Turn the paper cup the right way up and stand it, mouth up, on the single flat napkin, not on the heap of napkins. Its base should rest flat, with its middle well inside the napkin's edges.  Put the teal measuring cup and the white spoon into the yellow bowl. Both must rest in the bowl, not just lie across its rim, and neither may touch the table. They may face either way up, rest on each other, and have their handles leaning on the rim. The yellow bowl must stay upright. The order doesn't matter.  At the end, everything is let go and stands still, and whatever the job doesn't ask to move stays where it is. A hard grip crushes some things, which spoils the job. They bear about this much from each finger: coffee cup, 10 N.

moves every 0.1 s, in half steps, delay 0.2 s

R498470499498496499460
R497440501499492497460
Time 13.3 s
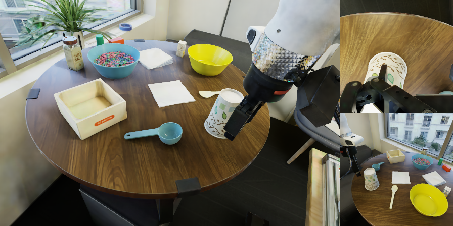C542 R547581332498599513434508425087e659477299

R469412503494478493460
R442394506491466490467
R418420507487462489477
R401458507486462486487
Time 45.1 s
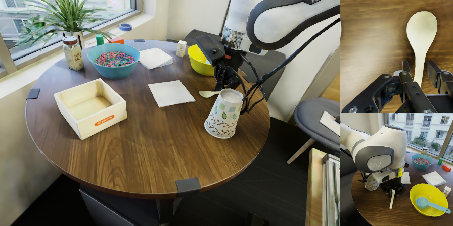C542 R553600390501600500478500598029e637481325

R497500501500500500481
R497500501500500500489
R497500501500500500489
R497500501500500500489
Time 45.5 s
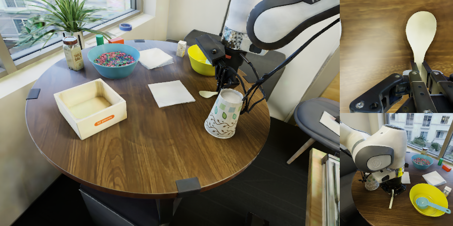C542 R552600390501600500478500598010e637480324

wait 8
R500472500501496498490
R500442500503492499490
R501402509505482493490
R506372513506472490490
R503372531509462487490
R501388548510454485490
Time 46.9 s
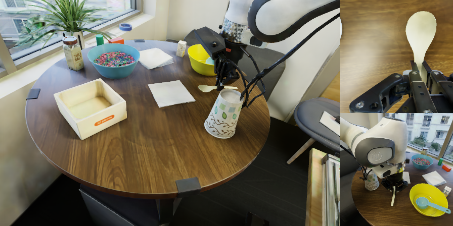C542 R551590392502600504473497596010e638480323

R498416561510450480490
R496440571510448478490
R491456580509448478490
R488466586509446478490
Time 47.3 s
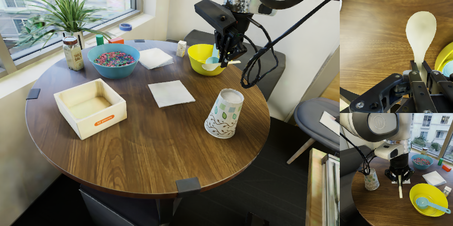C542 R550574401506599514453491588010e639480322

R487474589509446478490
R489478590509448478490
R489484590509448478490
R489490590509448476490
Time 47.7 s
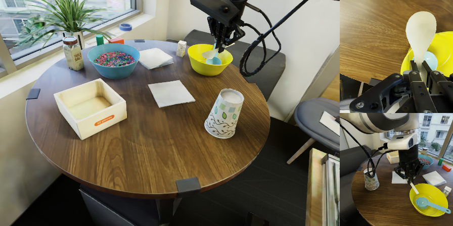C542 R547568413509597524432489572010e636481326

R488498592511446476490
R486506593510446478490
R485512589510448480490
R485514582509454482490
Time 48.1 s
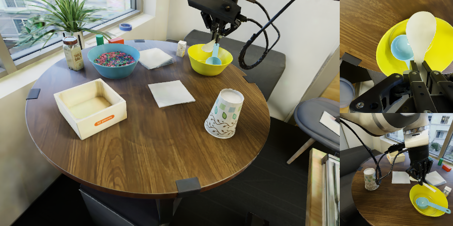C542 R546566425512593534416492553010e631484330

R487514572508460486490
R489510550506472490490
R492508542504476491490
R495506536503478493490
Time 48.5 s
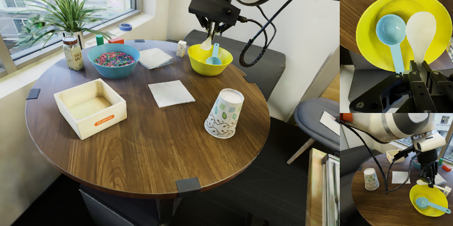C542 R544568435512591541407495537010e629486334

R495506536503478493490
R496506537503478493490
R497508535503480493490
R498508533503482493490
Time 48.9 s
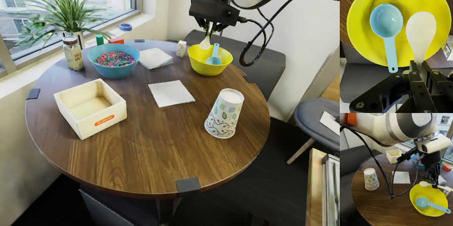C542 R543568438511589544404497529010e627487335

R499508532503482493490
R497506529502484494490
R500506523500486496490
R502504518500490496490
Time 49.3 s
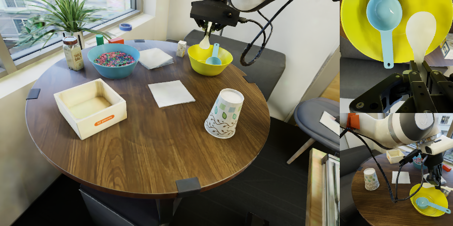C542 R542569441510588546403498524010e627487336

R501504515500492496490
R501502513500492496490
R502504511500494496490
R500504511
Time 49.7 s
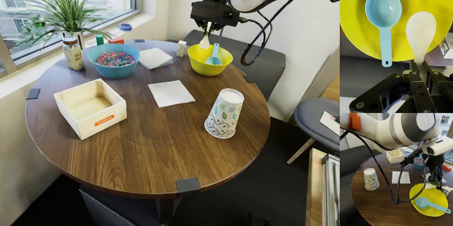C542 R542569442509588546402499522010e627488337

R500504506
hold
hold
hold
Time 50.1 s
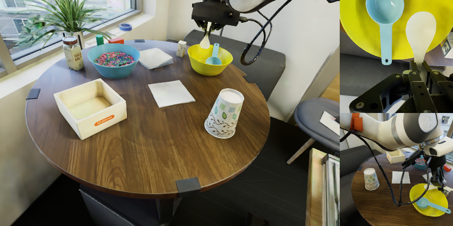C542 R542570444510588546402501520010e626488338

R500498496
hold
hold
hold
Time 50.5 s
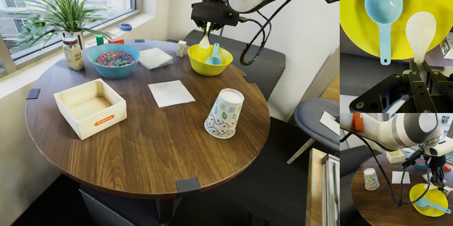C542 R542570444510588546402501519010e626489338

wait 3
R501522498
R501544498
R501562498
R501572498
R502566501
R502548501
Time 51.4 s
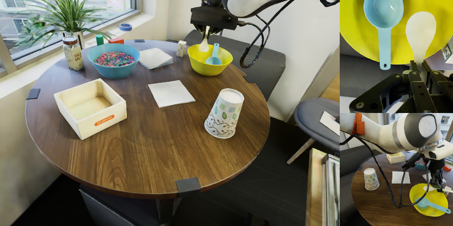C542 R542576444510589545402501519010e625489339

R503538499
R501530498
R501528498
R503524499
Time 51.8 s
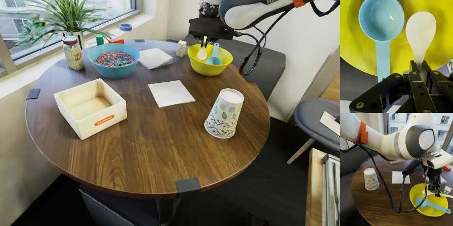C542 R542582444510589545402502519010e623491340

R503524499
R503524499
R503526499
R503524499
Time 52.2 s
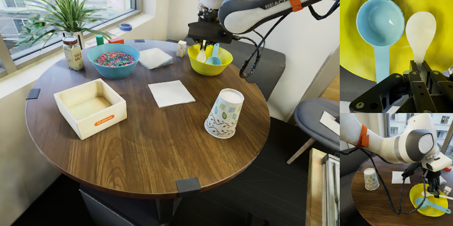C542 R542584444510589545402502519010e623491341

R503520499
R503514499
R503510497
R501508496
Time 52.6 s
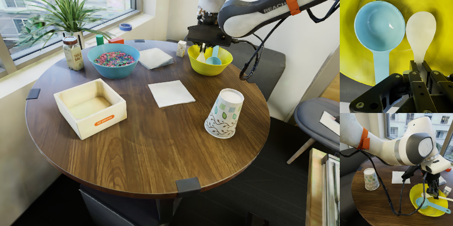C542 R542587444510589545402502519010e622492341

R501506496
R501504496
hold
hold
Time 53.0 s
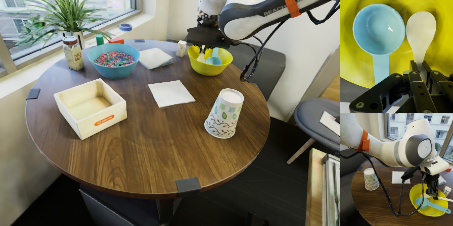C542 R542588444510588546402501520010e622492341

hold
R502496501
R503496499
R503496499
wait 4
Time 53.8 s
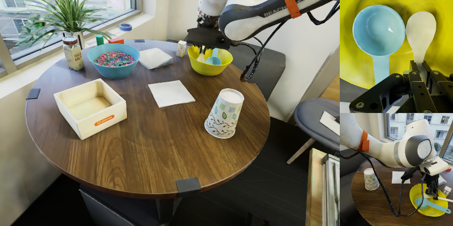C542 R542588444510588546402500520010e622492341

hold
R501502498500498500515
R500502500500498500515
R500500500500498500515
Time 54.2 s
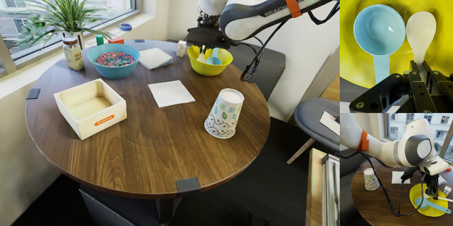C542 R542587444510588546402500520010e622492341

R499500502500500500506
hold
hold
hold
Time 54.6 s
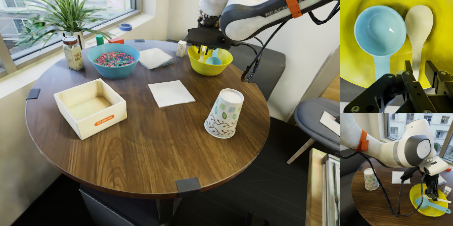C542 R542588443510588546402500520025e623491341

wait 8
R497472492490500503540
R496444483483500504540
R498420456467500507540
R501406430455500506535
R502424405448498508525
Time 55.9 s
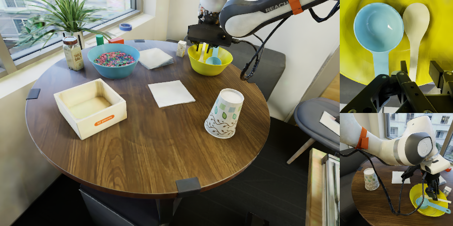C542 R541583443508590543402499520046e624490340

R501448391448498508516
R500474406457496505508
R501492404457496505500
R501498397455496506500
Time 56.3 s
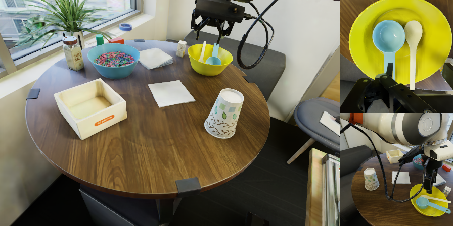C542 R542572431503597522402499520072e628488337

R502498406457498505500
R506494401457498507500
R506490395454498508500
R506490401458498508500
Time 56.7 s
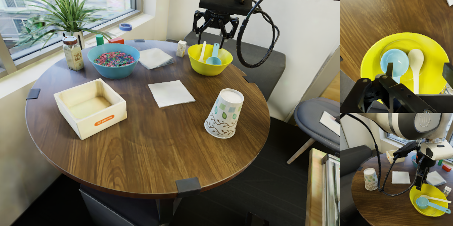C542 R542573419501600505402500521072e630486336

R508490396458496508500
R508490390456496509500
R508492396458496508500
R509490392457498507500
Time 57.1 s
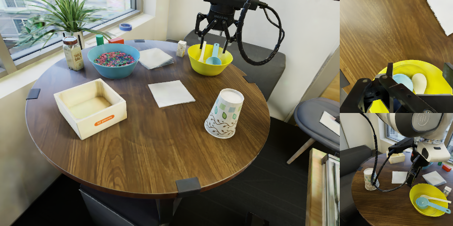C542 R542572407497599487402500521072e631485335

R509488388456498509500
R509488398460498508500
R509486394458496509500
R512486387456496509500
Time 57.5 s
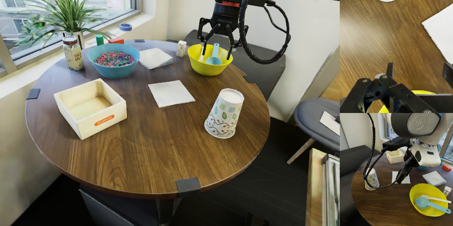C542 R543572395494595469402500521072e633485335

R510486397458496508500
R509486394458498509500
R508484390455498511500
R509482398460498510500
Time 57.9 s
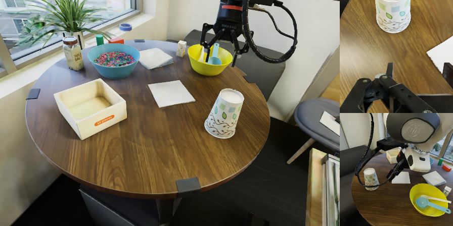C542 R544571383491588453402501520072e634484334

R510480397460498510500
R509480398460498510500
R508478400460498508500
R508480424469498507500
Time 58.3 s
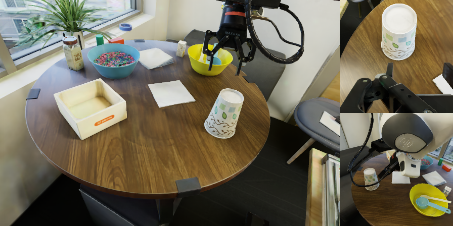C542 R544571370488577438402501520072e635483333

R508480435474498507500
R506480440476498508500
R505478442476500506500
R506480446478500507500
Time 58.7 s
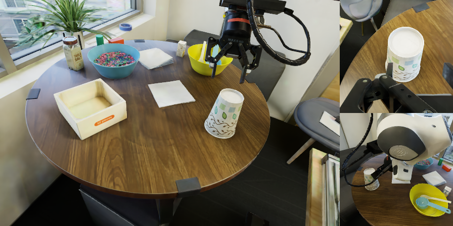C542 R545571362487569429402501520072e635483332

R504480450481498505500
R505478455483498506500
R504478456483498506500
R503478458483500506500
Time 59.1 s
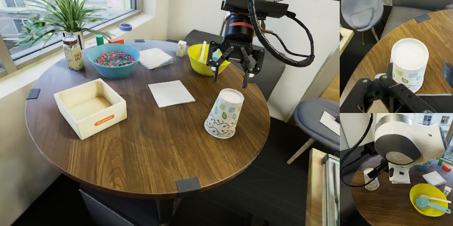C542 R545570357486565425402501520072e636483332

R505478459483500506500
R505478465485500505500
R503478471488498504500
R502478477490498505500
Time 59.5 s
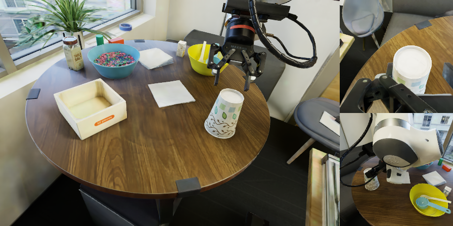C542 R545570354485561422402501520072e636483332

R502478479492498505500
R502480479492500505500
R502480479492500505500
R502484484492500503500
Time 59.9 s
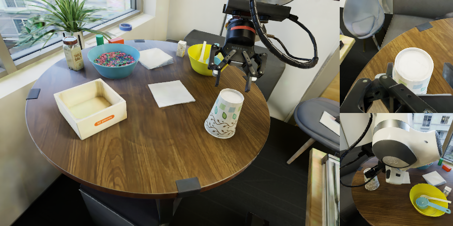C542 R545570354485560422402501520072e636483332

R502488490
R500494494
hold
hold
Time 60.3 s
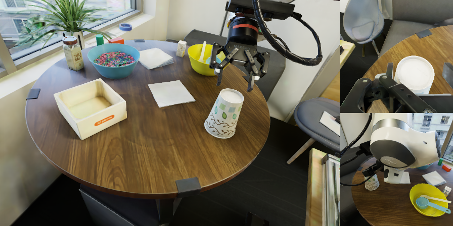C542 R546567352484557420402500520072e637482331

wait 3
R497520486
R495540468
R494560470
R491572479
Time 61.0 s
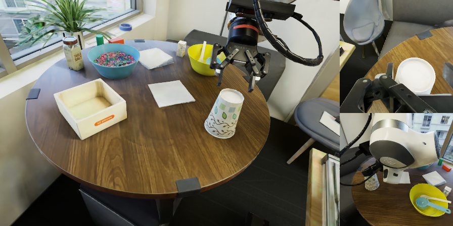C542 R546568350484556419402500519072e637482331

R490570492
R489556502
R485550505
R484544507
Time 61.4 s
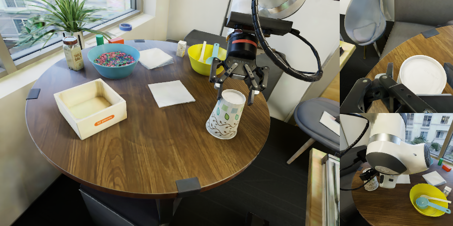C542 R547576346485556418402501519072e636482331

R484540507
R483534504
R483530504
R483528504
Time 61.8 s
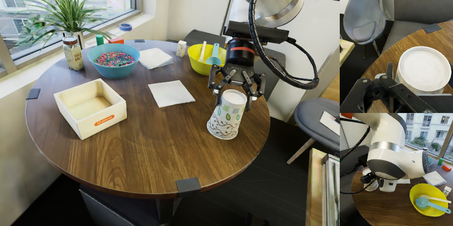C542 R547580346485556418402501519072e635483332

R483528504
R483528504
R485530505
R485530505
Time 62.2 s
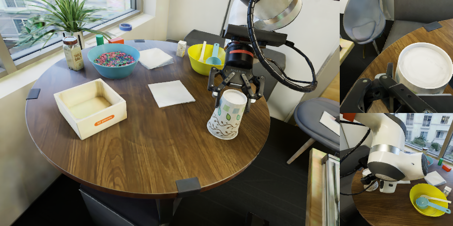C542 R547582346484556418402501519072e635483333

R485530505
R483526506
R483522506
R483520504
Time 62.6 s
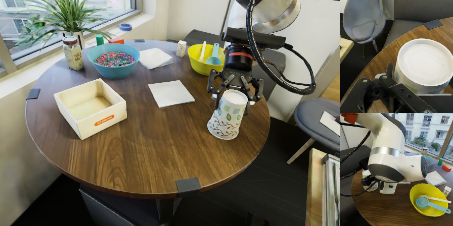C542 R547583346484556418402501519072e634484334

R483518504
R483518504
R488514504
R492510505
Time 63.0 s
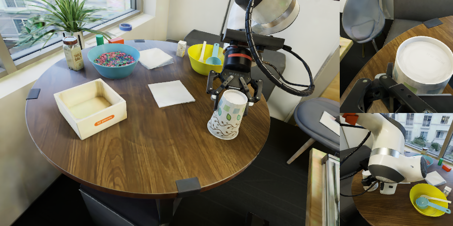C542 R546584347484557419402500519072e634484334

R496504505
R497502507
R497502507
R498502506
